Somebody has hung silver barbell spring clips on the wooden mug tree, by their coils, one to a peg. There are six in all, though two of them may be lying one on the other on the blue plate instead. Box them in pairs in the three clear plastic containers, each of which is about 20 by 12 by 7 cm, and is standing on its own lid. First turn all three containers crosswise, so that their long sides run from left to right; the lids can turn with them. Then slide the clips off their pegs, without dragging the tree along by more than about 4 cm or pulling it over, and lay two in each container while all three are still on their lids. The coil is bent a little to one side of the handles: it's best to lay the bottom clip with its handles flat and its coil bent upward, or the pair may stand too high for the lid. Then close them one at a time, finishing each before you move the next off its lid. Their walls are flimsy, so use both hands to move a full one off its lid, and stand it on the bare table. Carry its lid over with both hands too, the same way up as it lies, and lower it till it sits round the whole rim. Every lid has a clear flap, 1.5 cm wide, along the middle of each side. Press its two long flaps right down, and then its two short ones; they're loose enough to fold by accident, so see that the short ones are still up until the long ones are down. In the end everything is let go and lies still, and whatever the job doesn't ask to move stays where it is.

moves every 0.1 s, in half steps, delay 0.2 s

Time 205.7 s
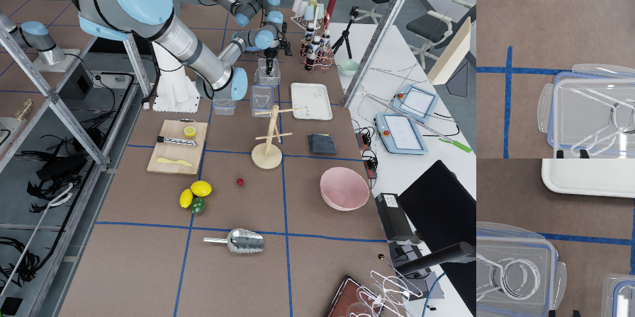C555 R548722565500600506497506400019 L550721613500600494497494400019

R507496509 L509498507
R503498506 L504498504
R502498504
hold
hold
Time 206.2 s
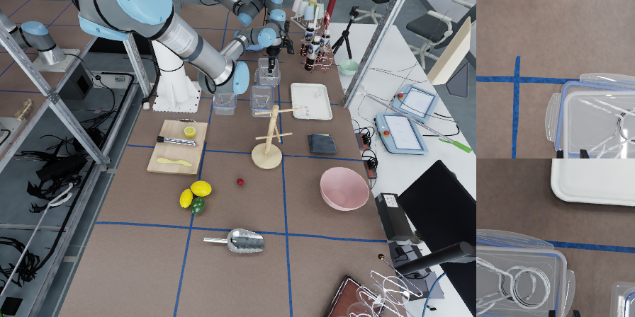C555 R549721567500600506497506400019 L552721615500600494497494400019

L496500498
L496500498
L496500498
hold
hold
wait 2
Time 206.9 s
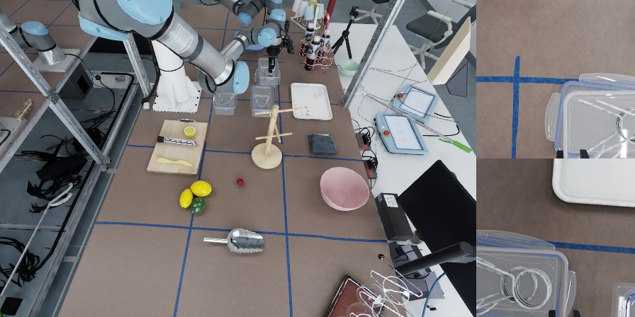C555 R550721568500600506497506400019 L552720615500600494496494400019

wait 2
R500514498 L502514500
R500526498 L502526500
R500548500 L502548500
R500570498 L502566498
R496578500 L502574498
R496580500 L500576500
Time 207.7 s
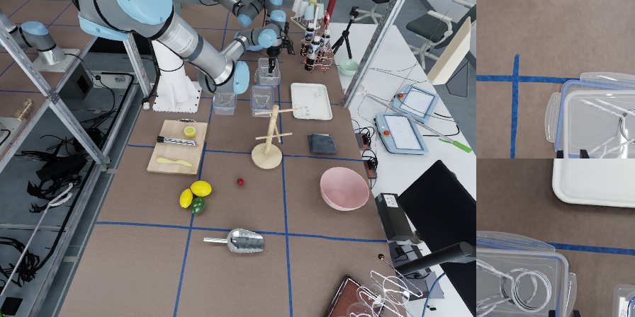C555 R550724568500600506497506400019 L552724615500600494497494400019

R496568502 L500566500
R496556502 L500554500
R496536504498500500481 L502536500502500500481
R496524504498500500481 L502522498502500500481
R496512504498500500481 L502512498502500500481
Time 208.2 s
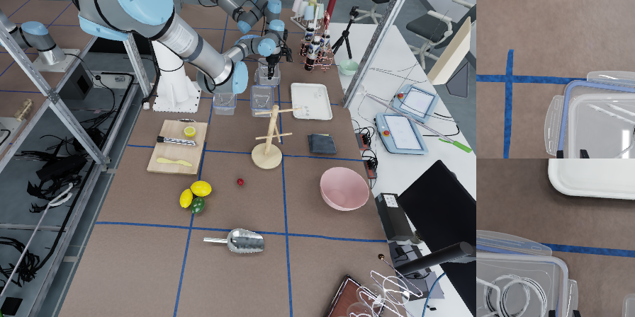C555 R550734567500600506497506400019 L552734615500600494497494400019

R496506504 L502506498
R496504504500500500493
R496504502
R496504502
R496504502
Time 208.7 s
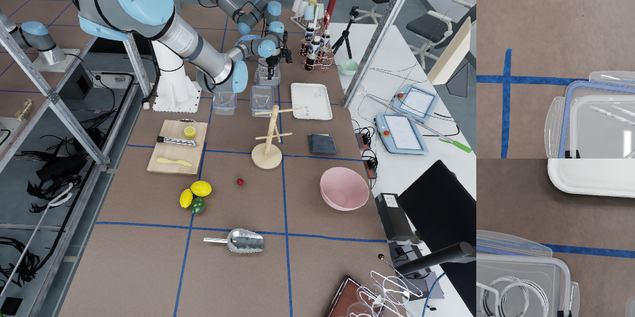C555 R550736567500600505497505400003 L552735615500600495497495400003

R496504502
R496502500
R496502500
R496502500
R496502500
R496502500
R496502500
R496502500
R496502500
R494488501 L498486500
R492472501 L494470501
R474462503 L478460502
R458454503 L462450502
R420462507 L426458506
R386472510500502500497 L392468510498502500497
R354484512 L360480511
